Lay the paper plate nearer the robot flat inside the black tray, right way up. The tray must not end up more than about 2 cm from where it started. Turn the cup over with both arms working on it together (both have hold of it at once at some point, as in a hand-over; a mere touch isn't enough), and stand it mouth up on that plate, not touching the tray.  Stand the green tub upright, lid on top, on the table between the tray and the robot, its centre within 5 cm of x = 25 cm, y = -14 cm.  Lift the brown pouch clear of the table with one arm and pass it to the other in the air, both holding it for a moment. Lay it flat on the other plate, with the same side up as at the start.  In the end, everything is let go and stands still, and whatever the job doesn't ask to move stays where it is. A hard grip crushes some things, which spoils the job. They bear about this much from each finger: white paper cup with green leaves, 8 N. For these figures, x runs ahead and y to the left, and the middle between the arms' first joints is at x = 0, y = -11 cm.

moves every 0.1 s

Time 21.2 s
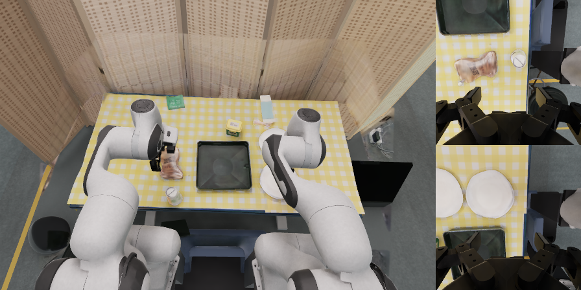C559 R574743367499600496497496400085e571656252 L452742372500600497497497400085e446656257

L508505508
L517510517500501500500
L531518530500502500500
L537521537500503500500
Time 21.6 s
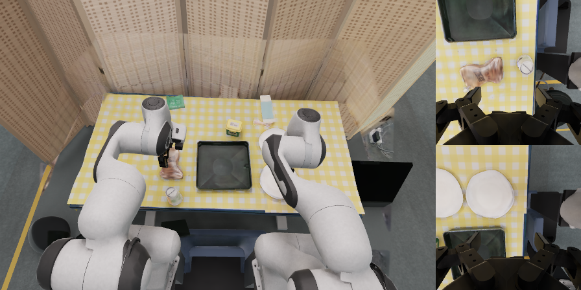C559 R574743367499600496497496400085e571656252 L460748381499600498494497400085e447652267

L540523541
L539523541500502500500
L540523542500503500500
L541523541500503499500
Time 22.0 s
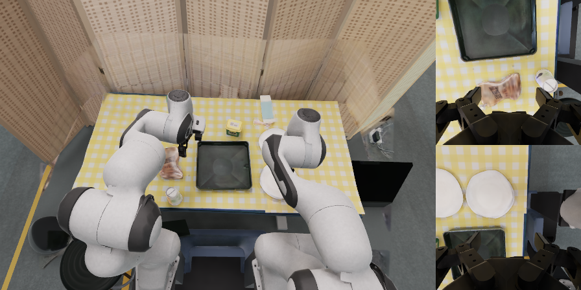C559 R574743367499600496497496400085e571656252 L477758398500600498490498401085e450649292

L540523541500503500500
L539523541501503500500
L540523542
L540523541500502500500
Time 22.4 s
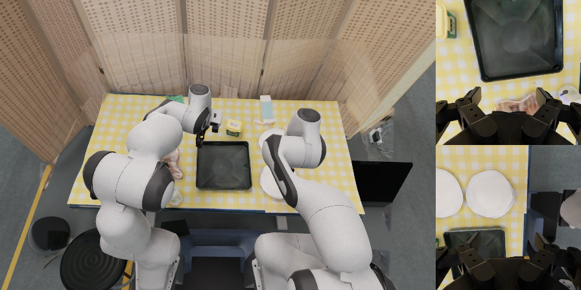C559 R574743367499600496497496400085e571656252 L493768415500600499485499401085e455653315

L539523542500503501500
L540523542500503500500
L540523542500503500500
L539523542500503501500
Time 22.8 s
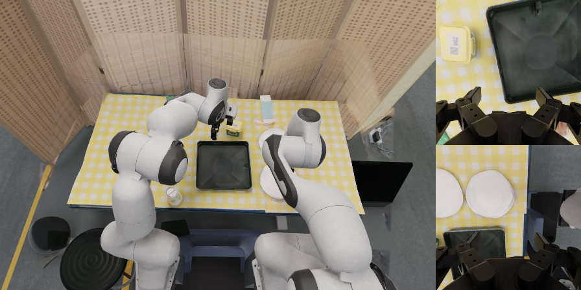C559 R574743367499600496497496400085e571656252 L510778433500600499480499402085e462664336

L539523542500502501500
L541523541500502500500
L538523540500503500500
L536522540500503501500
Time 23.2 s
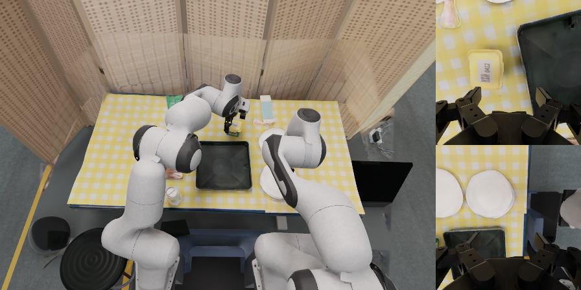C559 R574743367499600496497496400085e571656252 L524787448501600500477500403085e469679351

L529516532
L523512525500501501500
L510505512
L502501504
